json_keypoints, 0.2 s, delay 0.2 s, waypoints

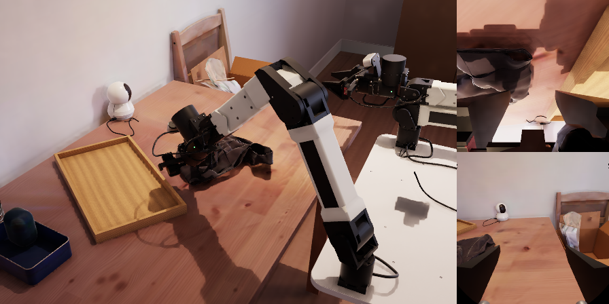R 245 -304 164, 100 -2 -6, -2 -100 -4, 88. L 495 132 31, 56 -34 -76, 52 85 0, 57. Camera -82 1022 717, 38 -77 -52, -89 -45 1
{"right": {"points": [125.2, -301.9, 171.6, 246.2, -250.5, 166.3, 243.7, -358.2, 162.0]}, "left": {"points": [428.3, 172.7, 121.5, 515.2, 164.8, 30.6, 474.8, 99.0, 30.4]}}

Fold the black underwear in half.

{"left": {"points": [424.5, 173.9, 101.1, 509.1, 167.8, 8.0, 469.7, 102.4, 7.8]}}
